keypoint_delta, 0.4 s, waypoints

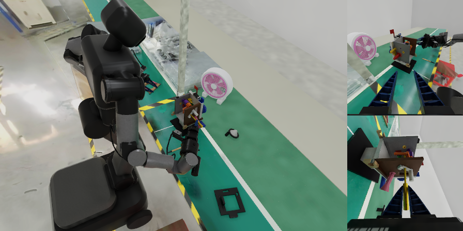R 144 923 823, 24 0 97, 1 -100 0, 13. L -110 880 1060, 84 28 -46, -47 -2 -88, 43. Camera 1081, 1 73 69, 100 -1 0

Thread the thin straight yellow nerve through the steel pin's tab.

R490500516501487500500513500 L501500500497500495501500503
